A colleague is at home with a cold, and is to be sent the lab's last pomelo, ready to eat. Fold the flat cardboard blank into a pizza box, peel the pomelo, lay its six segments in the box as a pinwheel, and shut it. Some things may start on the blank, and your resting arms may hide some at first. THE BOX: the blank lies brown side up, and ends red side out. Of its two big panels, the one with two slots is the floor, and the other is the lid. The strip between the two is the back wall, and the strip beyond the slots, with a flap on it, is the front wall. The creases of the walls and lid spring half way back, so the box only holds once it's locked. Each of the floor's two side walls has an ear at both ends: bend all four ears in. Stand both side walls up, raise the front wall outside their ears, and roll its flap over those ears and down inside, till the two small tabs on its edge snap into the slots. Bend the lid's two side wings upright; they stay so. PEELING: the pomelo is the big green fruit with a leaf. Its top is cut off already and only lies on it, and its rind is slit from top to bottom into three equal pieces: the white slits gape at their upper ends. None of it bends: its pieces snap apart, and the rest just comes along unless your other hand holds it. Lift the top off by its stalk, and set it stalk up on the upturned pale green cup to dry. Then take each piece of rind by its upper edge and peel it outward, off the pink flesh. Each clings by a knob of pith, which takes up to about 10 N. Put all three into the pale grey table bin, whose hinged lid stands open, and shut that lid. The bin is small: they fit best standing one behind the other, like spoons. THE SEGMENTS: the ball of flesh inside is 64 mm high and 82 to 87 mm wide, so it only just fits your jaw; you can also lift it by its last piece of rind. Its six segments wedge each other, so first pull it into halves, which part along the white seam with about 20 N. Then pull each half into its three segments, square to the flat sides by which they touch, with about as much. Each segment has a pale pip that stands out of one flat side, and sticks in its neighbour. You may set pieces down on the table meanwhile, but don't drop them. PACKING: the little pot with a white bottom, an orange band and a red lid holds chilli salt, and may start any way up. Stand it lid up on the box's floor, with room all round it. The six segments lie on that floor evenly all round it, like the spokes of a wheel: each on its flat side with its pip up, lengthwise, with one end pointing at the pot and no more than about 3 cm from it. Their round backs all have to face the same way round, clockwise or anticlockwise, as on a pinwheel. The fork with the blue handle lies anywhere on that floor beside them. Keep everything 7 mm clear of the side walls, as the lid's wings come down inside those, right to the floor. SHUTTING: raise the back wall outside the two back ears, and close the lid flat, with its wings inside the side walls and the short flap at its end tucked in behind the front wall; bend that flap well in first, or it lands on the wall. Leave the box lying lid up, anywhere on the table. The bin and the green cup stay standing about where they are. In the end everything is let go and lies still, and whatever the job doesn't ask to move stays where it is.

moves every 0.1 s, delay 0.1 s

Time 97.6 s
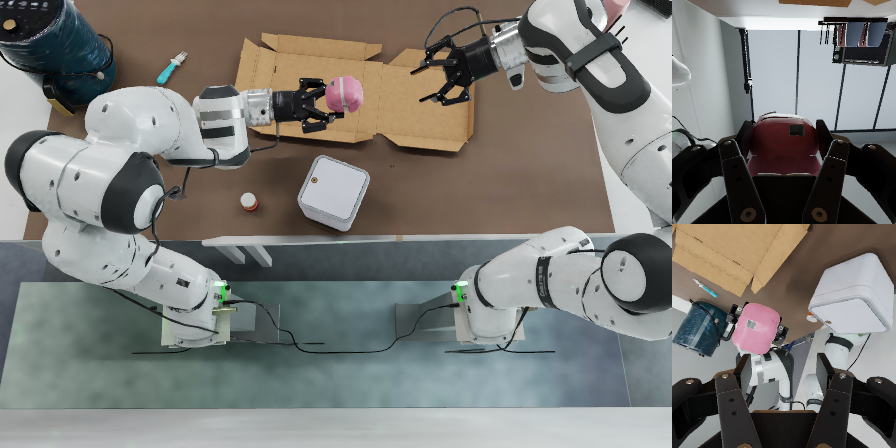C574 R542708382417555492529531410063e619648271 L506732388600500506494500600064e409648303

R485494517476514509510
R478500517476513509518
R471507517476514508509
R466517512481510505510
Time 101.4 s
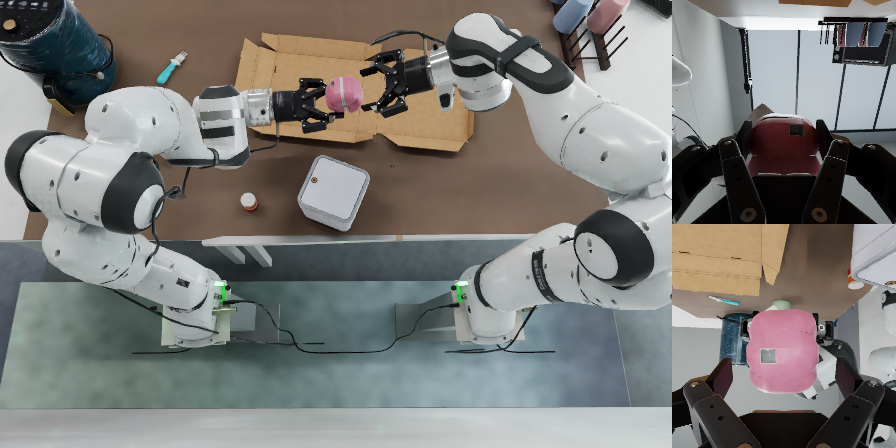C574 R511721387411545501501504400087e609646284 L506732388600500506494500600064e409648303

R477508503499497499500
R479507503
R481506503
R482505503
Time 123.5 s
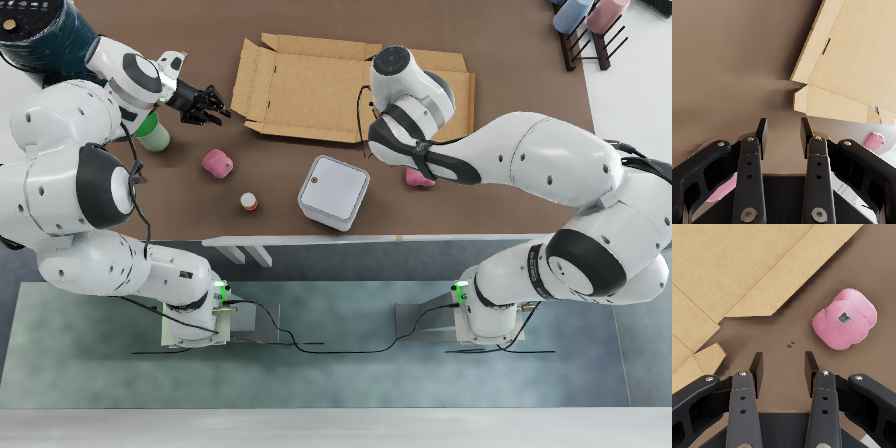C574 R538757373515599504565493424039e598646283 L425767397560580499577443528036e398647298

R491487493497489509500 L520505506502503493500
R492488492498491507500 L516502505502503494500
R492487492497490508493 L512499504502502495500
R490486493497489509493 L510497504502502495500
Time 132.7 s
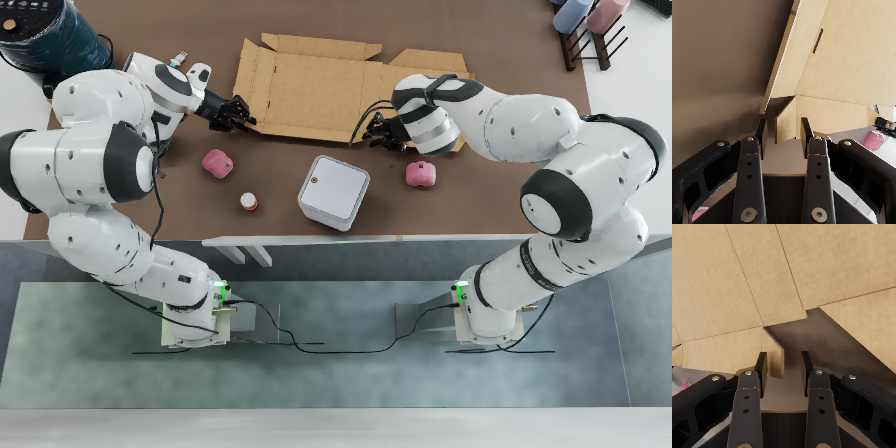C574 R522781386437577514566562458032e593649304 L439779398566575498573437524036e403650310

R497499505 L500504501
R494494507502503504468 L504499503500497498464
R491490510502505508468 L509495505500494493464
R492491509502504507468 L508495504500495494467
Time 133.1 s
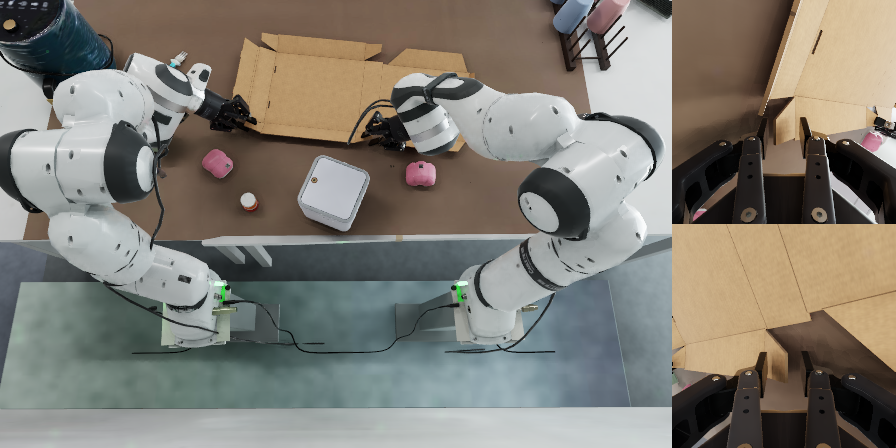C574 R521780387436575516564564457024e592649304 L440778399567574499572435525025e403650310

R495493506501502505484 L504498501499498496484
R501497503493503506500 L501500501493501503500
R502498503485504509500 L502498503486503507500
R503496506478505511500 L503498504483504509500
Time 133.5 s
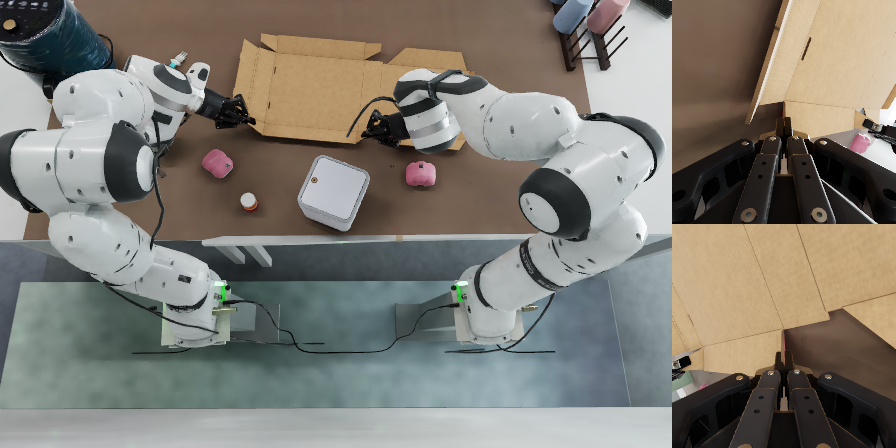C574 R519778389432572518559567456004e592649304 L441777399569573500570434528004e403650311

R504496508474505510496 L504498506482505509497
R504498509479504507496 L504501507484505509497
R502501507486503504496 L503504506485504509497
R502502507483502503496 L502505506485504509497
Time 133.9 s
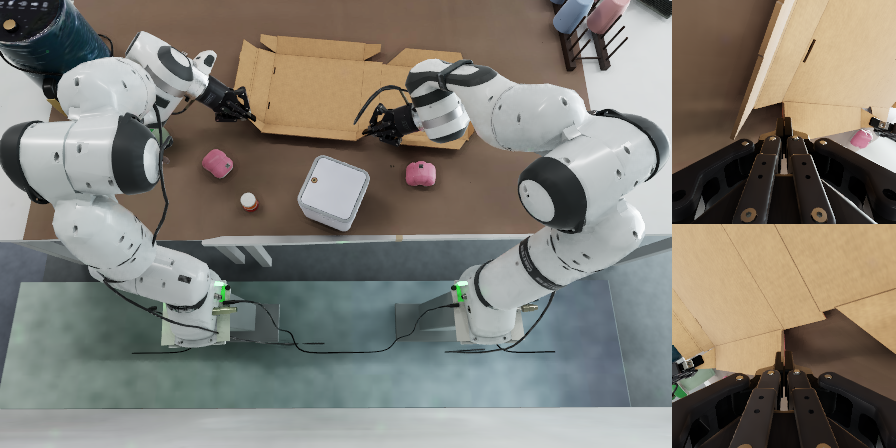C574 R520776390426567508551563442004e594650307 L442775401564575486575443534004e405652315

R502502508478502503496 L502504504484504508497
R502500508481501503496 L503503505484504508497
R502501508487501502496 L503502506484504508497
R502501508485501501496 L503502507482506510497
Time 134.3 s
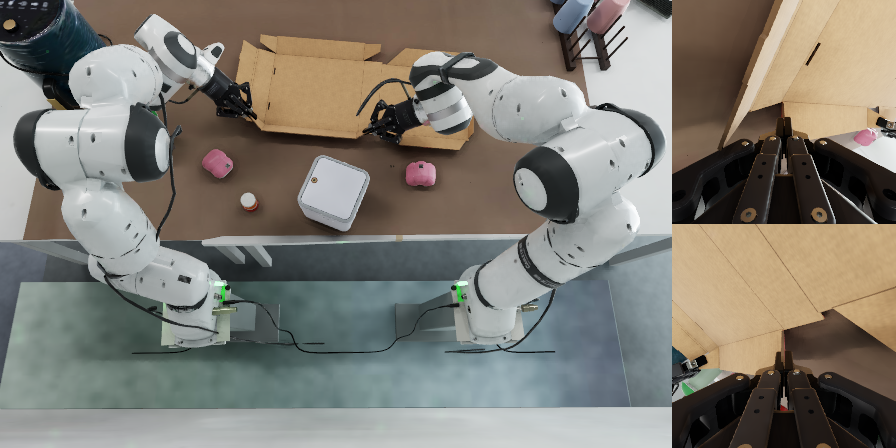C574 R520776391424564500547556432004e593651311 L442775403559576472579453539004e407656323

R502500507480500501496 L503502507478508511497
R501499508484493496496 L505502505485512513497
R501500509491486490496 L506503505493515515497
R500501507497484488496 L506504503501517516497
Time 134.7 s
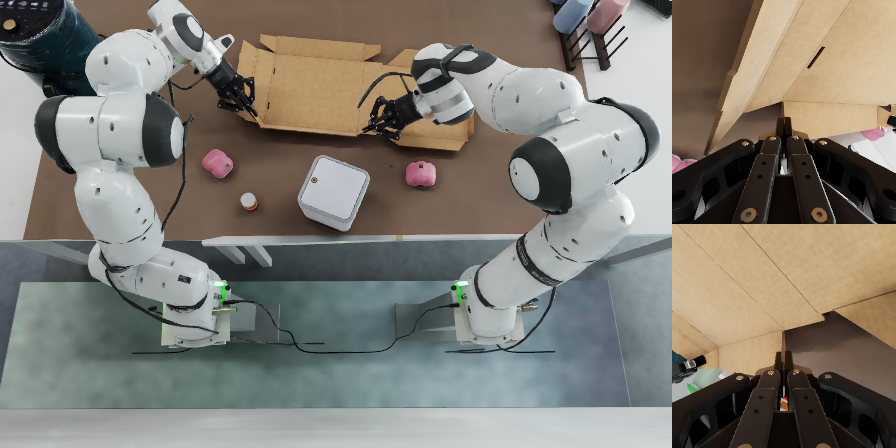C574 R519775392425566489551546428004e592652314 L443775404549576456587465536004e410660330

R499501505499485489496 L505501500506517516497
R499500502500487490496 L503500498505511512497
R499500501500488490496 L501501498504506508497
R498499500500489489496 L500501498506505507497
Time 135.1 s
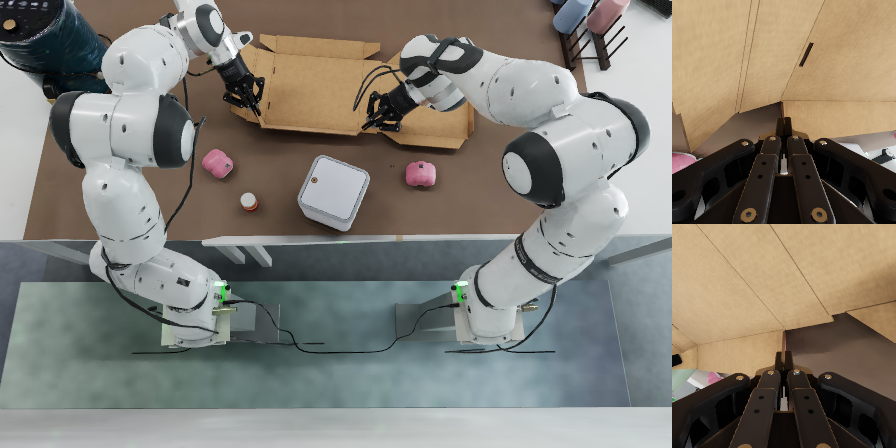C574 R519775393433572482564543436004e591654317 L445775404535581454593472522004e413661331

R498499500501489489496 L500501497508506508497
R498500499501489489496 L500501497508506508497
R498500499501489488496 L500501496506504507497
R498500499501487485496 L500501495509504506497
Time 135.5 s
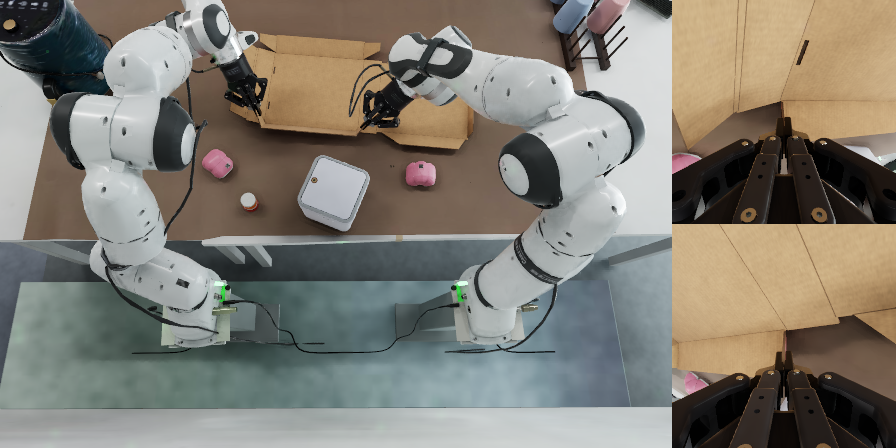C574 R518775394442578478574540445004e589654317 L445775404529584455596475516004e414660329

R497499499501484482496 L500501494512505507497
R496499500501482480496 L500501493511504506497
R495499500501481479496 L499502494508502505497
R497500500499487484496 L499502495505501504497
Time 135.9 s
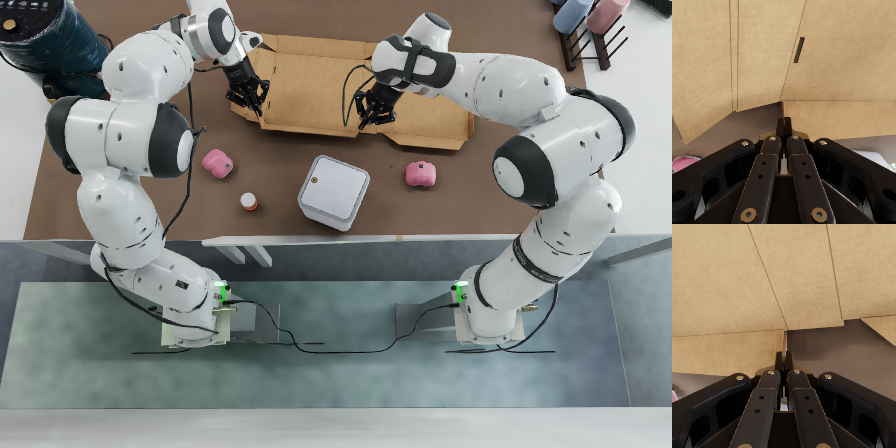C574 R517775393459587474587529461004e587655317 L446774404525588460597477510004e414658326

R499500502499493490496 L498502497504500503497
R502500503498498494532 L500502498503500503533
R504500503498500495532 L501502498503500503533
R504500503498501496532 L501502498503500503531
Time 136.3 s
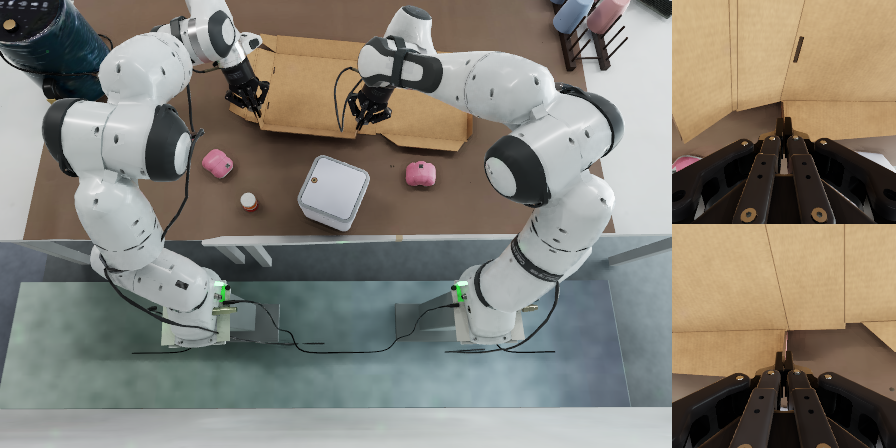C574 R515775393468590471592523469016e584656319 L445775403524589461597478509018e413657325

R505500502498501495520 L500501498503500503517
R507501501498501495506 L500501498503500503500
R508501501498501495500 L499501498503500503500
R508501501498501495500 L499501497502500503500
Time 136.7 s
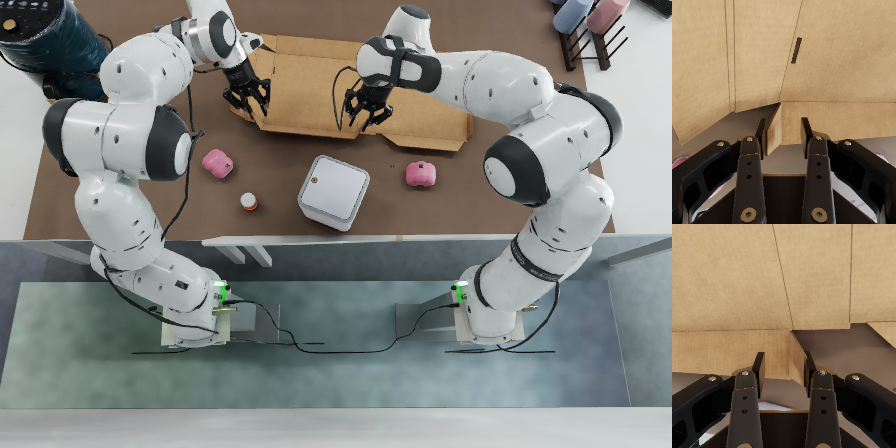C574 R514774393468590471592523470036e584656319 L446775404524589462597478509036e414657325

R508501502498501495500 L499501497502500503500
R508501502498501495500 L499500497502500503500
R508501502498501495500 L499500497502500503500
R508501501498501495500 L499500497502500503500
R508501501498501495500 L499500497502500503500
R508501502498501496500 L499500497502500503500
R508502502499501496500 L498500497502500503500
R515480509499501496500 L493479505502499502500
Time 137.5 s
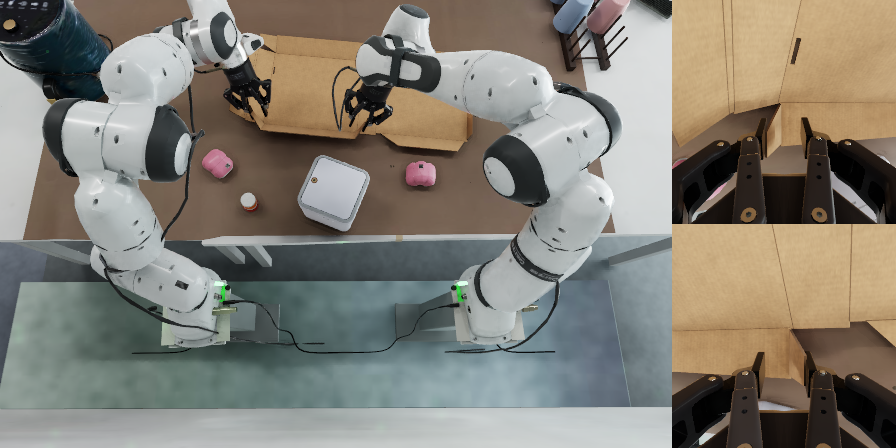C574 R514774393468590470593522470036e584657319 L446775403523590462597479508036e413657324

R522458516499501496500 L489458514
R530442527500501497500 L484442524
R536432533502500499500 L480433531501500500500
R538450538505498502500 L481450538503502497500
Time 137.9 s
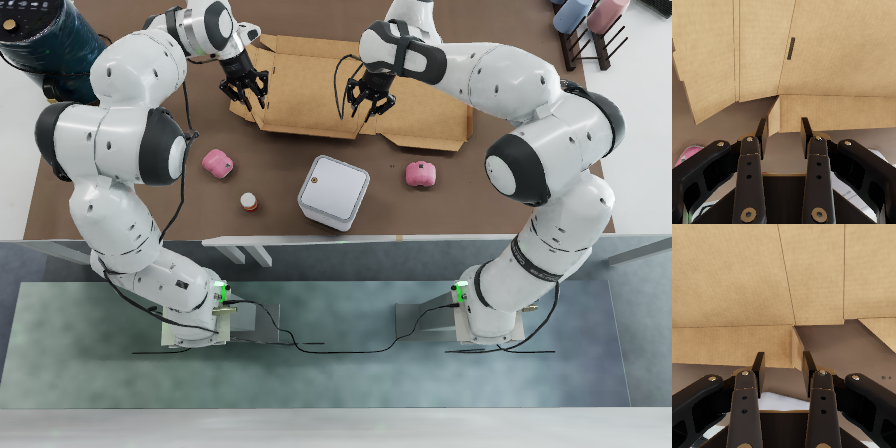C574 R517762400468590471593523470036e586656319 L443762408523591465597478508036e412656322

R537471540508496504500 L484472543505504494500
R535491541510493505500 L487491545506507492500
R527501528507494504500 L493502534503507493500
R522504532508494505500 L497507538504507491500
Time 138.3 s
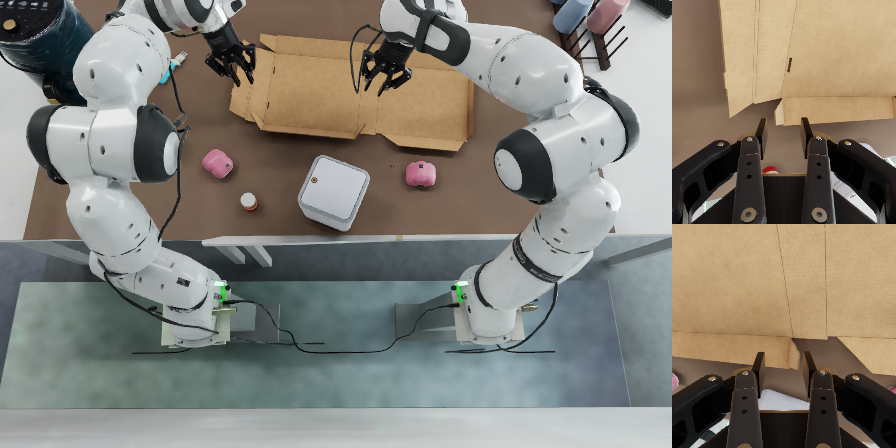C574 R525754410465591476592529476036e589655319 L438754417525592471597475503036e410656323

R519505538509494507500 L500508542505507489500
R520505546511493509500 L500507548507508487500
R518505537508495508500 L500506540505506489500
R519505539508495508500 L499506542506506489500
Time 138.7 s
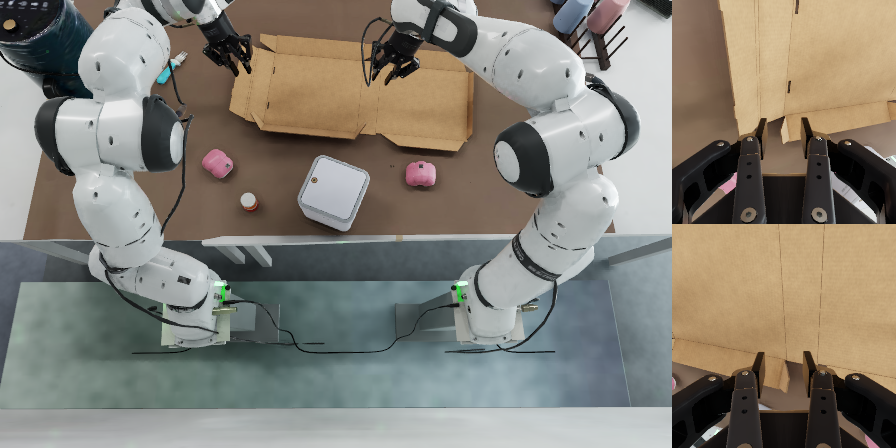C574 R531756421460590483591538486036e590657323 L436755427531592475594466494036e409659329

R519504541509494509500 L501506545507507488500
R521503547511493510500 L501505550509508487500
R518503537509495507500 L501505541507507489500
R519504539509495507500 L500506542507507489500
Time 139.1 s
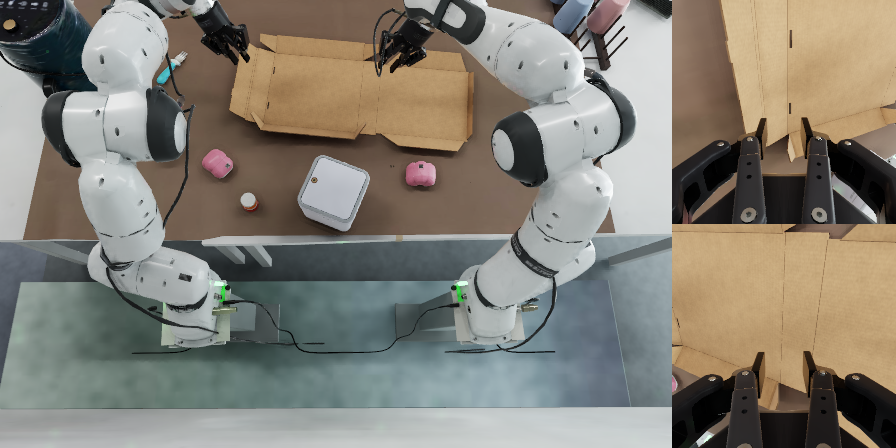C574 R535757431453588489588547496036e591660328 L435756437538590479590459486036e408664335

R518503541510494508500 L501506545507507488500
R520503547511493510500 L501505549509508487500
R517503538508495508500 L501505540506507489500
R518504540509494508500 L500506541507507488500
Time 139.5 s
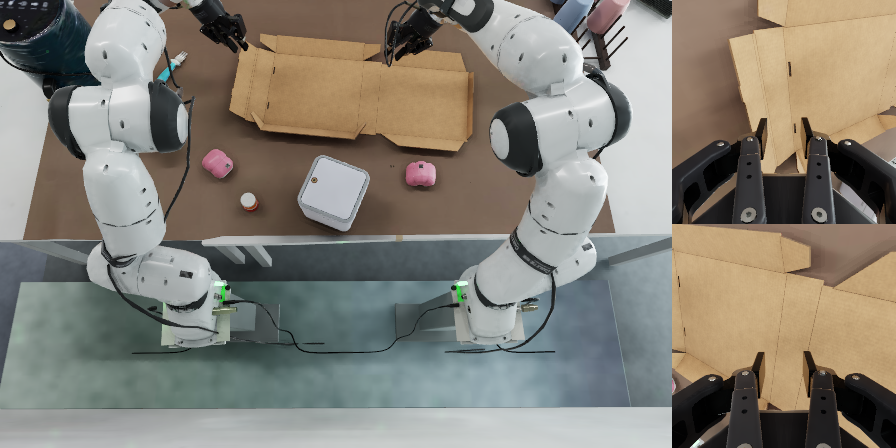C574 R540758442447585494584553506036e592663333 L434757448544588484586453478036e406669341

R517504541509493509500 L501505543507508487500
R517504545511492510500 L500504548508510486500
R510511542509493510500 L500506552509511485500
R502519537508494509500 L500509556510511484500
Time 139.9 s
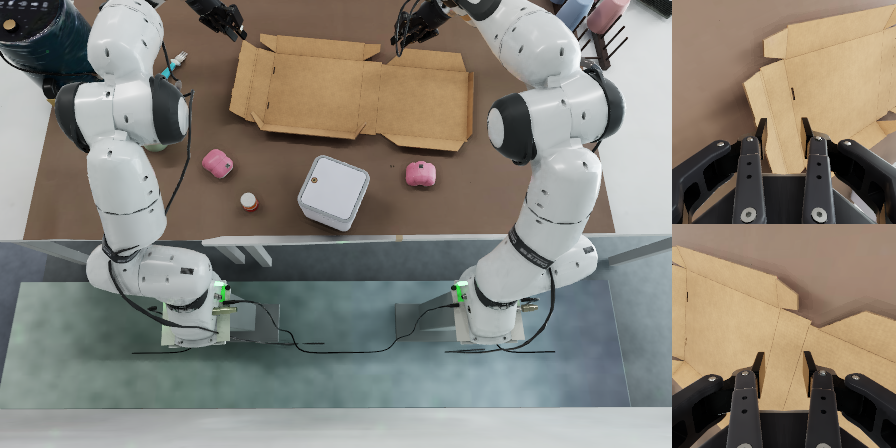C574 R544759453441581499579558517036e593669340 L432757459551585488579448468036e403678349

R495521530506495507500 L502511552509510485500
R487524521504496505500 L509518542506509487500
R484522515503498504500 L515522532503508489500
R484519511502499503500 L519523524501507491500
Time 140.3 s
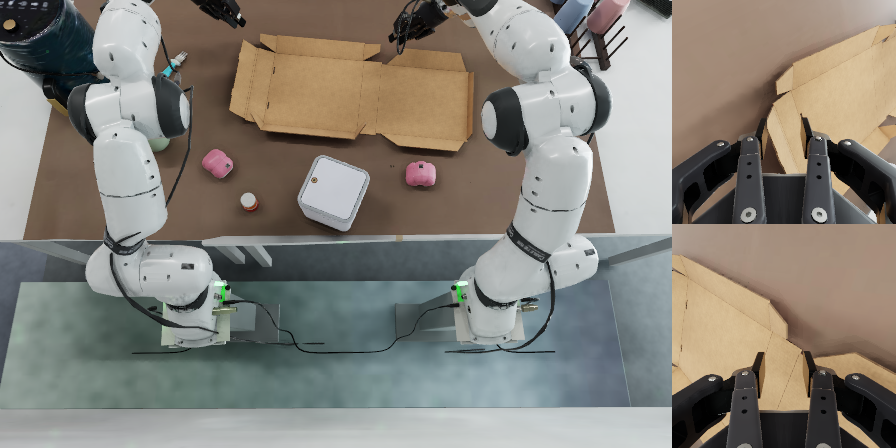C574 R541767459437578499575561523036e593675346 L432761470559580490571443460036e399692358

R490512508 L518518517501505493500
R496505507 L516515511500503494500
R501500507 L514511505499502495500
R503497507 L513508501497501496500
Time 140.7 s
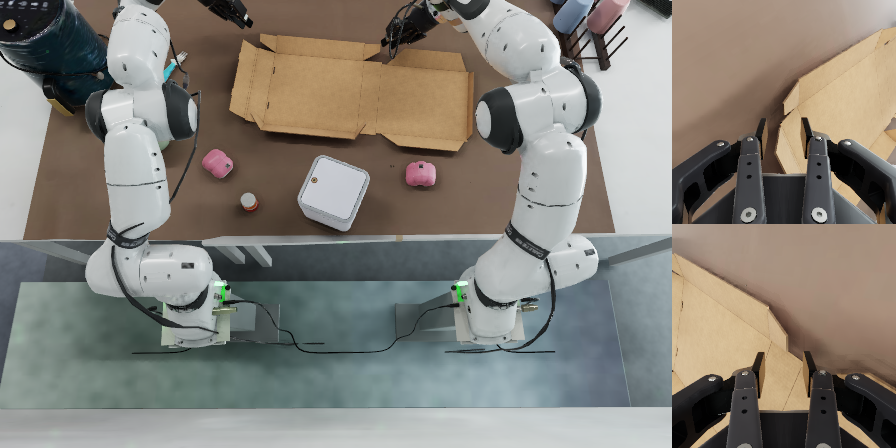C574 R537771459436577499575562523036e592678348 L436767474560579488568441457036e399703362

R503497506 L513506500497501496500
R503498505 L513507500497501496500
R503500504 L513509500497501497500
R503500504 L513511499497501497500
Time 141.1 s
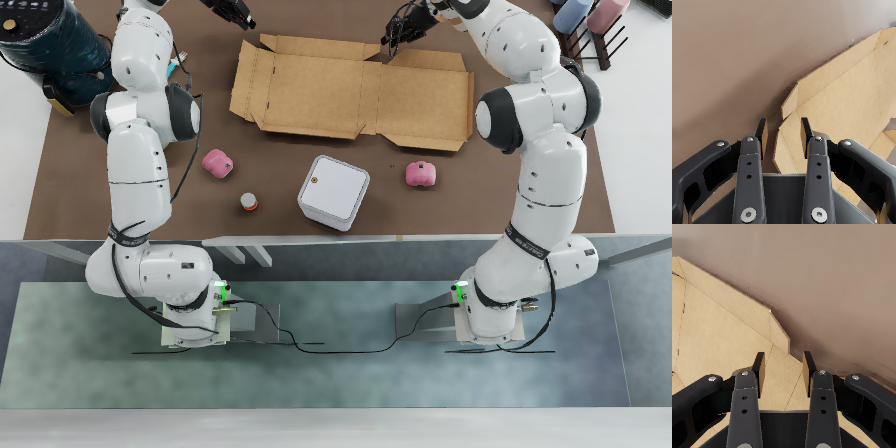C574 R537770460436577500575562524036e592678348 L438768474561578486568440457036e399707364

R503500504 L513510499497501497500e502520505
R503500504 L511508499498501498500
R503500504 L507506499e501513503
R504500503 L501505500
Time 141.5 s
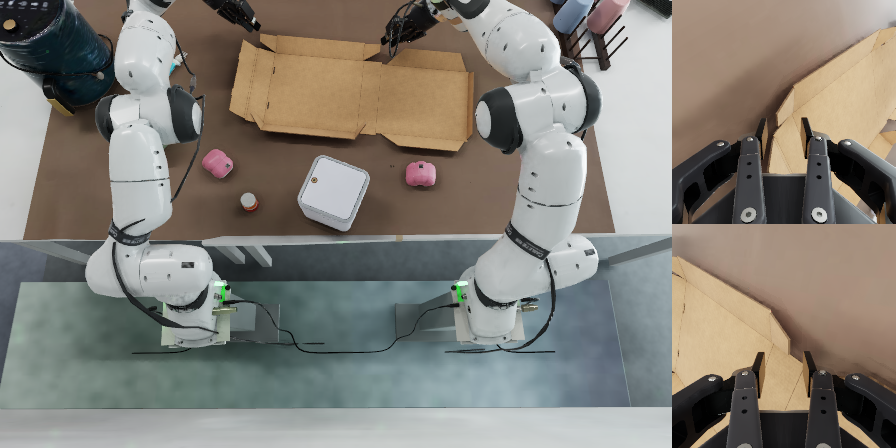C574 R537770460436577500575562524036e592678348 L441770473562577485567438458036e399710364

R504501503 L499505500
R503500502 L500504500
R502500502 L501504500
L501504500
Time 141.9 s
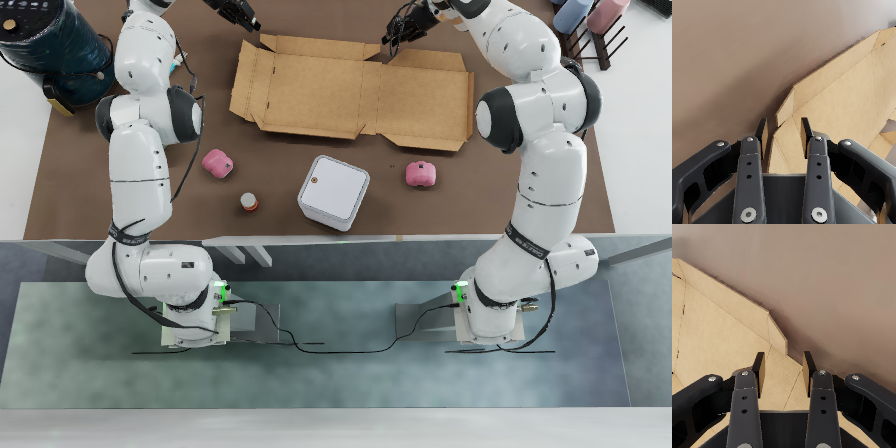C574 R538770460436577500574562524036e592678348 L441770474562577485567438458036e399710364

L501505500
L501505499
L501506499e501509502
L501506499
L501506499
L502506499
L502505499
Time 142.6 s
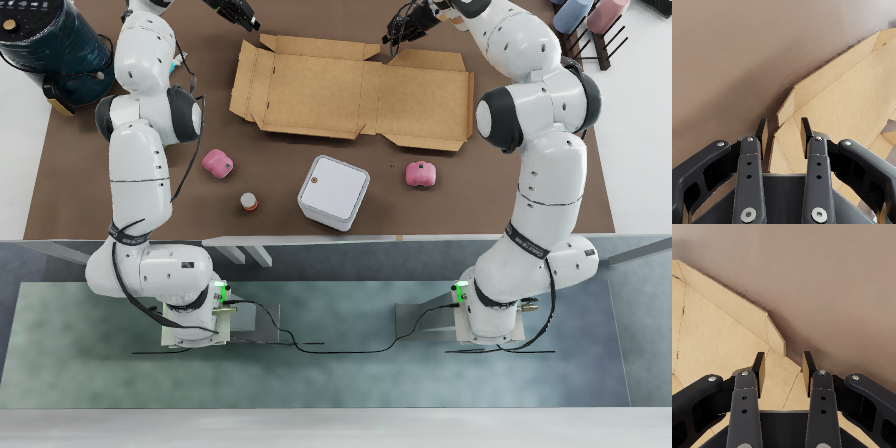C574 R538770461436577501574562524036e593679349 L440769474562577485567439458036e399710364

L503505499
L503505499
L503505499
L503506499
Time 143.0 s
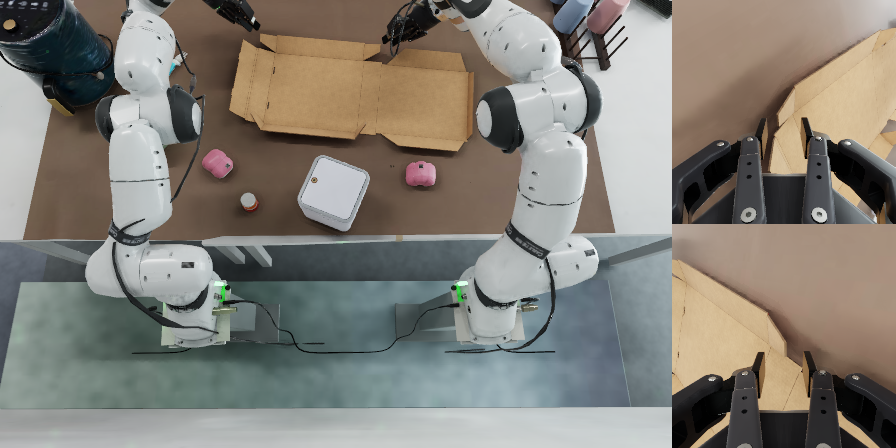C574 R538770461435576500574563524036e593679349 L440770474562577485567439458036e399710364

L503505499
L503503501
L503500501
L503497501e502499500
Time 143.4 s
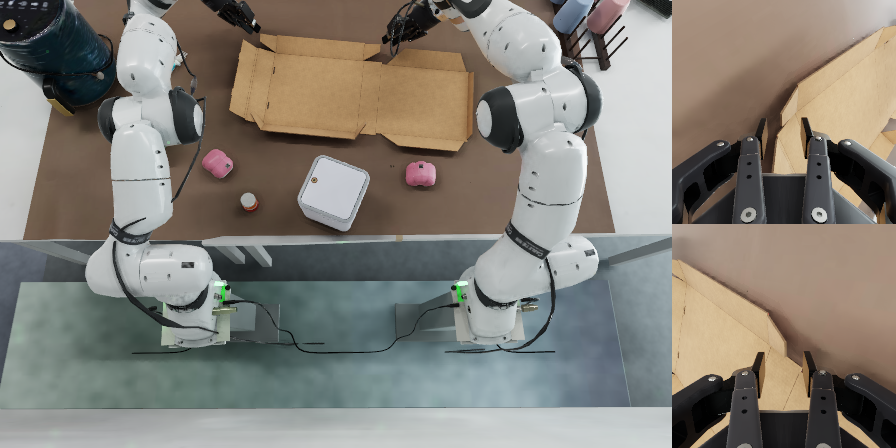C574 R538770461435576500574563524036e593679349 L440772473562577484566438458036e399713365

L502496500
L502496500
L502496500
L502496500
R492508499 L508505497
R483516500 L514514495500499499500
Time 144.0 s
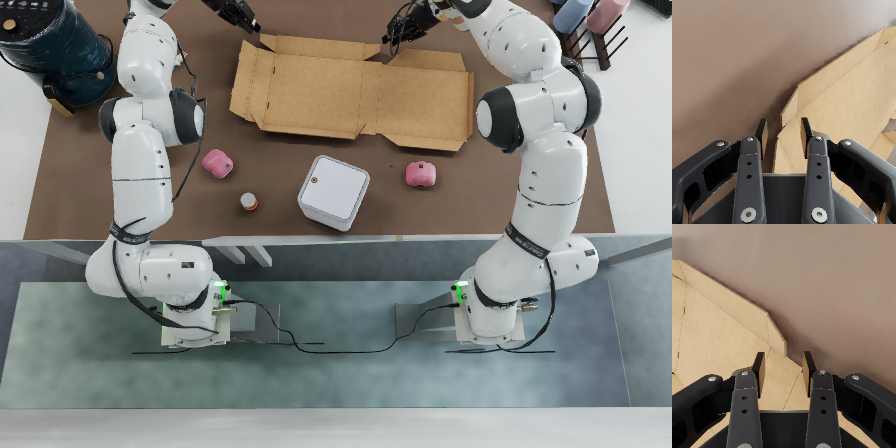C574 R538771461435576500574563524036e592679349 L440772473562577484566438458036e399713365

R478522501 L518521493
R475526503 L520523491
R478523503 L516516489
R482519504 L512509490
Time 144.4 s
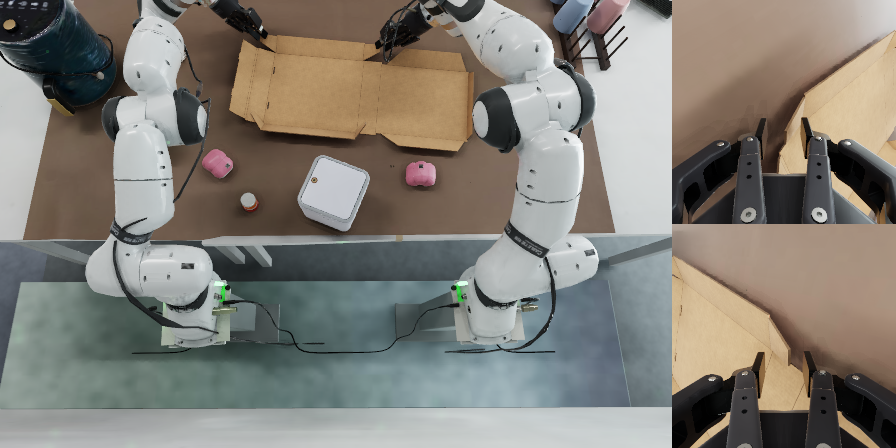C574 R532777460435576499573564524036e591682350 L446780473562577484567437460036e401712365

R489511504 L506501492
R494505503 L502497494
R497501503 L500496494
R498500502 L500496495
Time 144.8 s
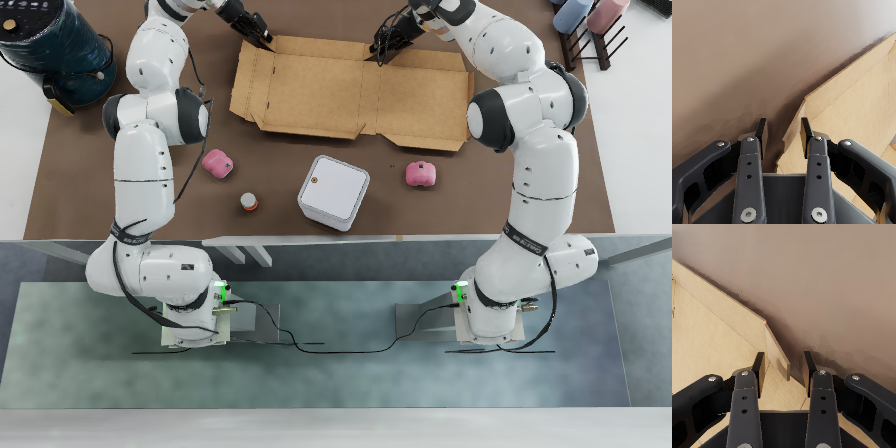C574 R529780460435576499573564524036e590684352 L448781472562577484567437461036e402711364

R494495500502498503464 L503491493502503494464
R490491497502495507464 L507486490501506490464
R491492497502495507464 L506487490501505491467
R495494497500497505481 L503490492501504493484
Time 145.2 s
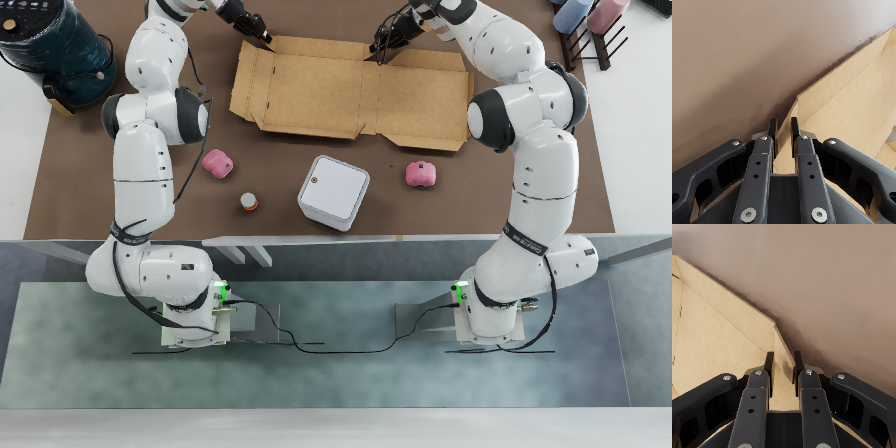C574 R528778460432573499571566526012e590684352 L449780471565574483564434460010e402710364

R499498497507496504495 L498497494508502499500
R501502497507497502500 L499498493509501500500
R502501494513496502500 L500495488515499503500
R502501490518496502500 L500494485517498504497
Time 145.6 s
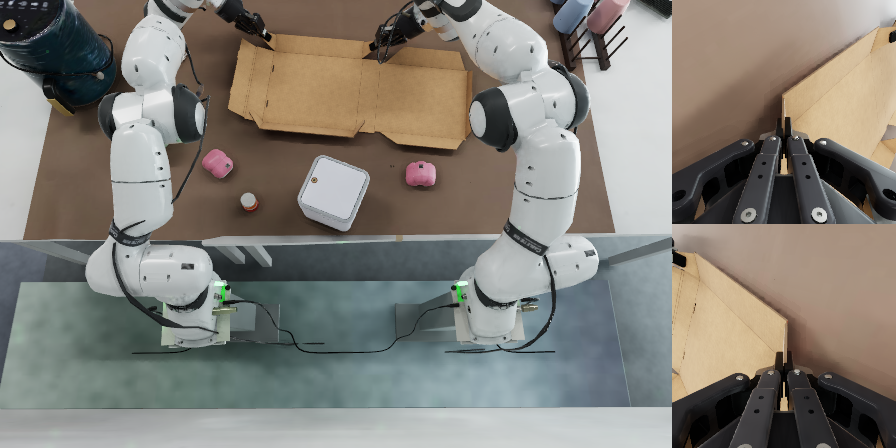C574 R527777462428569502566568533004e591683352 L449778472567573488562436456004e402704362

R502499484523496501496 L500495481517498504497
R502498480517497499496 L501495475515498504497
R503499479510498497496 L501496473514498503497
R503499478512498497496 L501497472514498503497
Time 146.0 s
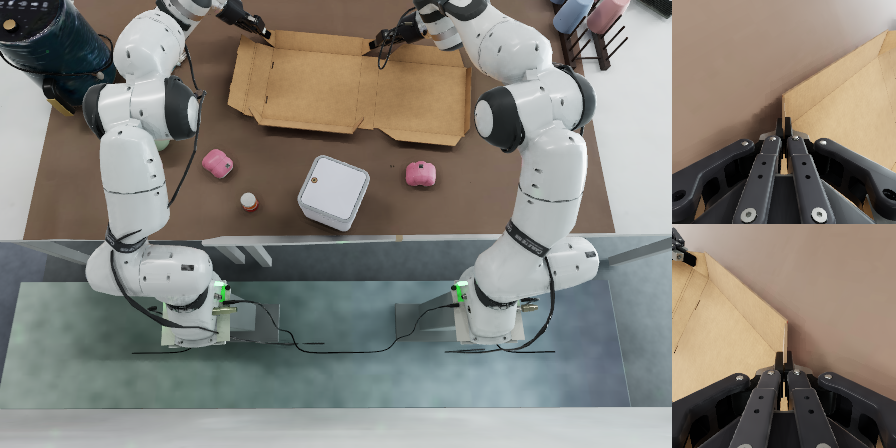C574 R526777463425566512563563547004e592681350 L449777473564577501566445449004e404691357

R502498478517497497496 L501497474514499502497
R502499479514498498496 L501497474515499502497
R503499480508499497496 L502497474514499503497
R503499479510499496496 L502498472517497503497
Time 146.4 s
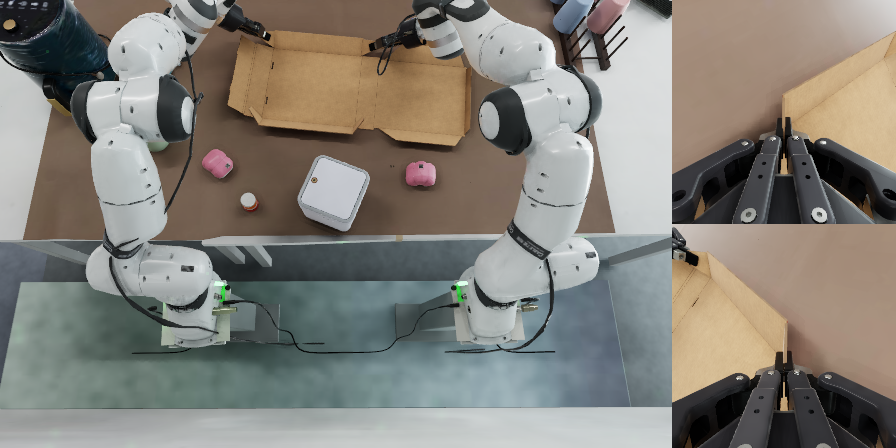C574 R526777461426563521562554557004e593676347 L449776471562576516570455444004e406679350

R503499479515500496496 L502498472521495504497
R501498478509506492496 L503497472514492508497
R500498478501513488496 L505498471506488513497
R500498479495515487496 L506498474498487515497
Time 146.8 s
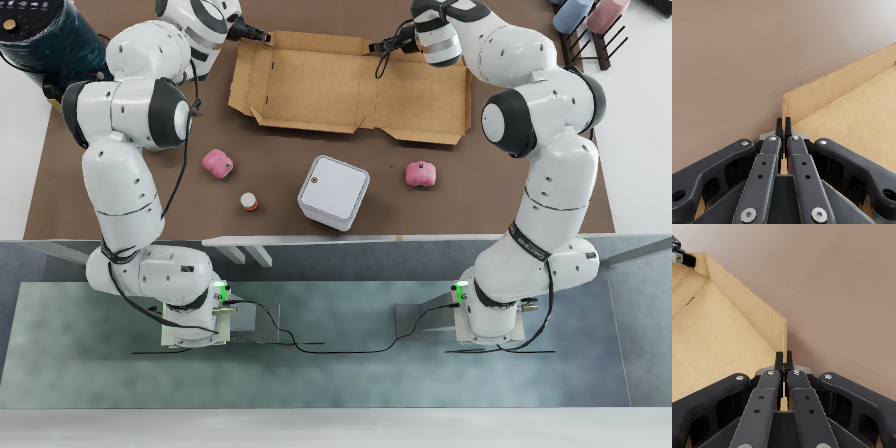C574 R526776461429564531567545560004e592673344 L450776470556575534577467446004e408673345

R499498481493515488496 L506498477494486515497
R500498482492513489496 L505498479494491511497
R500499483491511490496 L503498481496496507497
R499499484491511490496 L503499482495497507497
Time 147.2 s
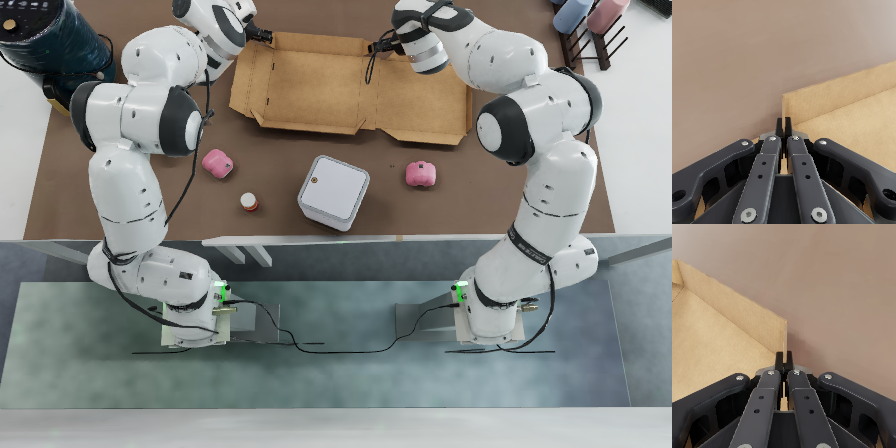C574 R525776460439570537577541549004e588671341 L451776468544582537586473457004e413670341

R499499485491511490496 L503498484493495509497
R499499485492512490496 L503498484494497508497
R500499486492512490496 L503498485496499505497
R499499486492515487496 L504499487494499505497
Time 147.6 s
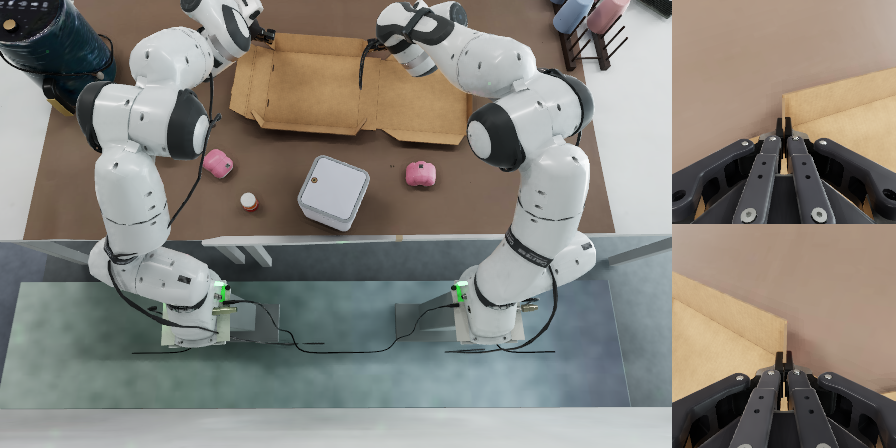C574 R524775459450578537586537536004e582670338 L451776468536586536591477465004e417670340

R499499487491518484496 L504498489491498507497
R498499488490520482496 L504498490492499507497
R497499489490521482496 L503499491495500505497
R499500492494515487496 L502500494498501503497
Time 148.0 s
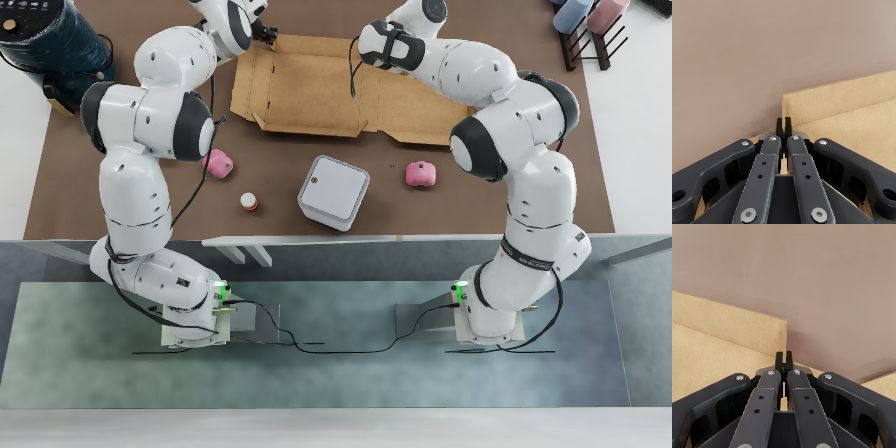C574 R523775458467587537594527520004e575670334 L452775466532590531592478469004e418670339

R500501496497509492496 L501500496
R502501500498505496532 L501499497500502502533
R504501501499503497532 L502499497500502502533
R504501501499503497532 L502499497500502502531
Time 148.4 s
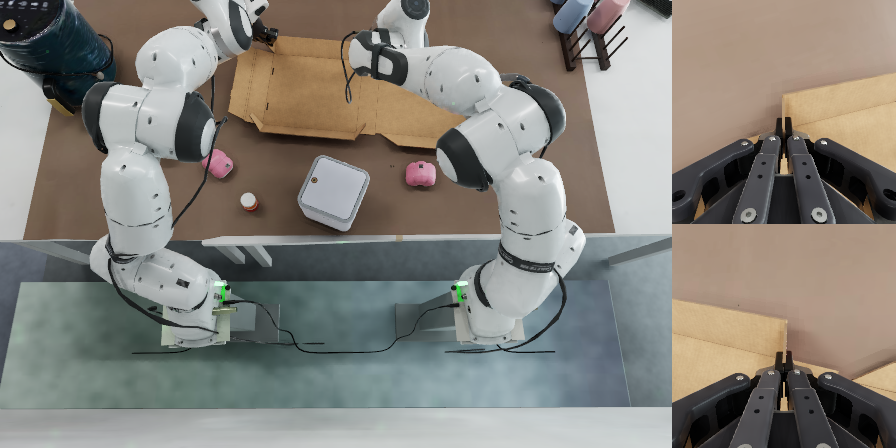C574 R522775456476590536597521511010e570670331 L452775466531590530593478469011e419670339

R504500501499503497520 L501500496500502502517
R504498502500503497507 L500500496
R504496502500503497500 L499500496
R504496502500503498500 L499500496
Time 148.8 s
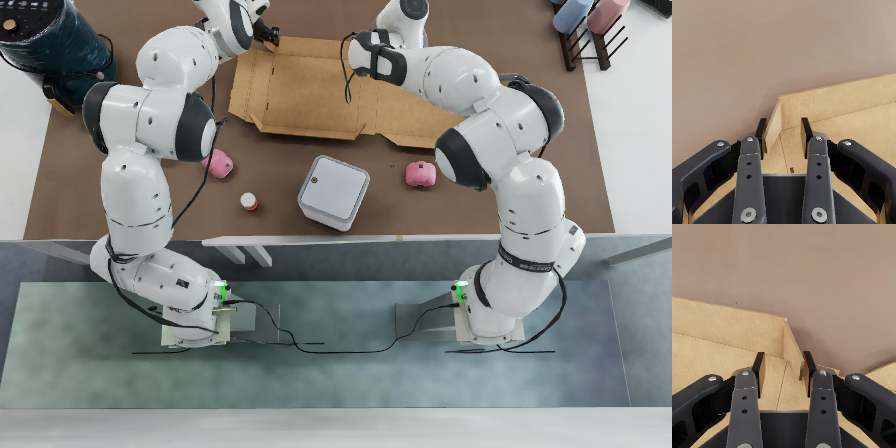C574 R522776456476591535597521511036e569671331 L452775466531590530592478469036e419670339

R504496501500503498500 L499501496
R505496501500503498500 L499501496
R505496501500503498500 L499500496
R505496501500503498500 L499500496
R505496501500503498500 L499500496
R505496501500503498500 L499500496
R504496501500502498500 L499500496
R507476492 L492479489
R510456483 L485457482
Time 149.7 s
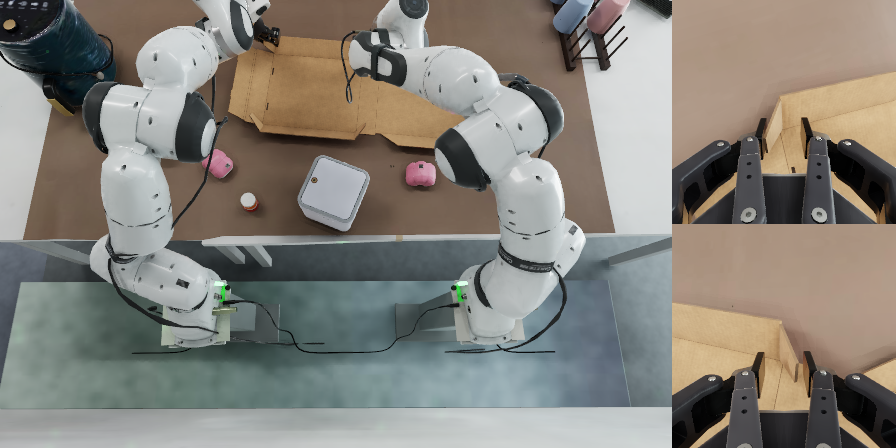C574 R523775457478591536598520509036e569670330 L452775466530591530592480468036e419669339

R511441475500498499500 L476440472498499498500
R510433468499494500500 L468430463497499496500
R506450470499490501500 L462448454495498492500
R502471476499486501500 L460471449493497489500
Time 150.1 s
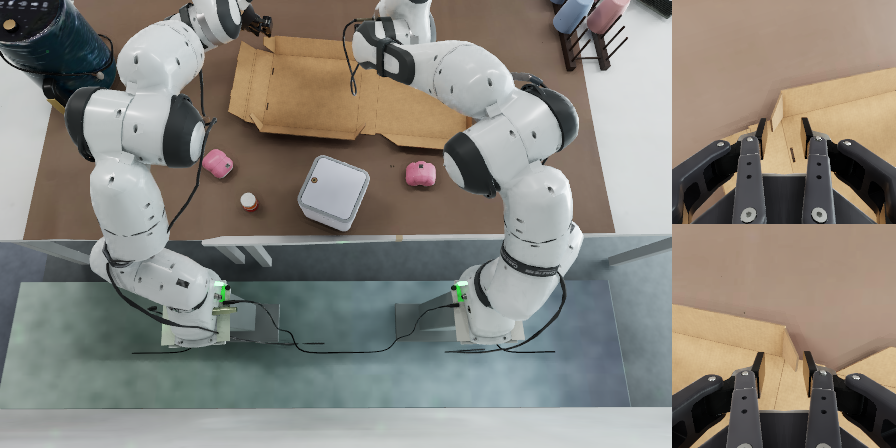C574 R524757454479591536598518512036e573665325 L446758461532590528592477469036e414662332

R498490483500483499500 L461491449492496487500
R498501488500486499500 L474501461495498489500
R494504493500485500508 L477503464495498488500
R491504496500483500508 L478501464495498486500
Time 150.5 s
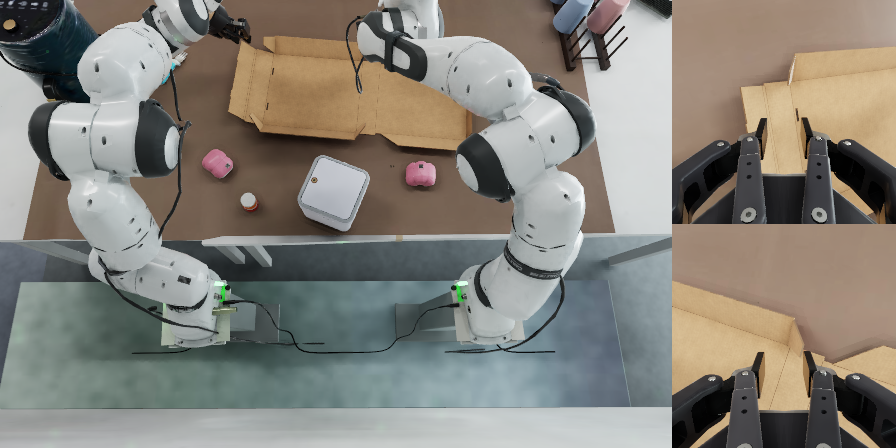C574 R524755452477591534596516523036e576661323 L435756451539589523591467476036e409656324

R489503499500481501508 L474499460494498483500
R490500501500486502500 L478496468497499487500
R488500505501485502500 L476495467497498486500
R486502506501484502500 L478494465497497485500
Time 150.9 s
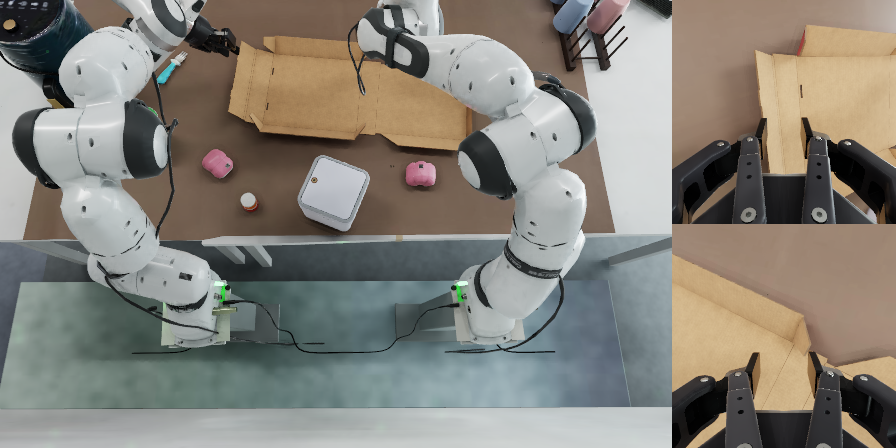C574 R523755451474592531592514537044e576662324 L427758443548586517587455482036e405655322

R484503507501482502500 L475495461495497483500
R487503506501486502500 L480495469498498487500
R485503508501483502507 L489505471498498486500
R481503509501478501506 L499515472498497485500
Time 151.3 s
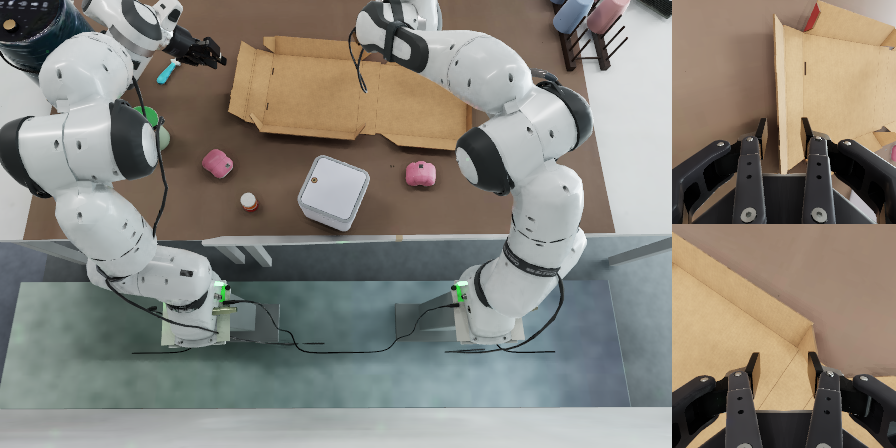C574 R520756452471592528586512549044e576664327 L419758434557581513582444488036e401653319

R478503510501474501510 L514525480499498487500
R476503512502472502500 L522531489501498491500
R476503514502472502507 L520523497502499495500
R475504514502472502500 L514515503503499497500
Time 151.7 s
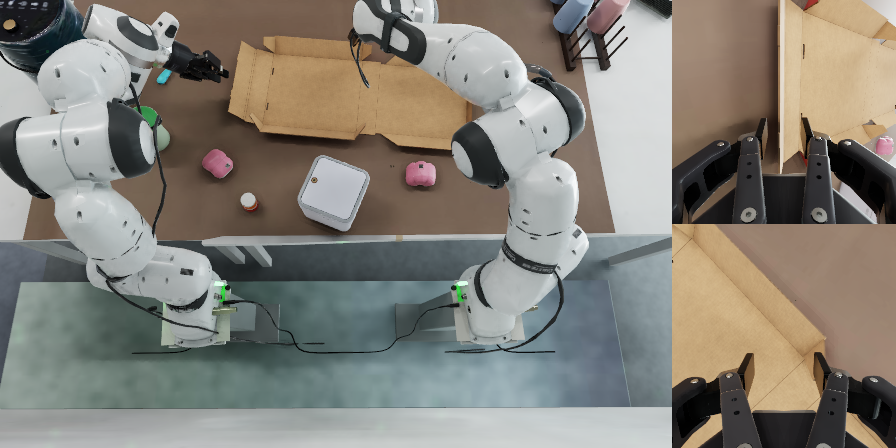C574 R515757454468592520571510570055e575668332 L423766427565575510576435493036e401654320

R475503514502472502506 L507506505504499498500
R474502514502471502500 L502501505505499498500
R474502514502471503507 L501498505505499498500
R474502515502471503500 L501498505505499498500
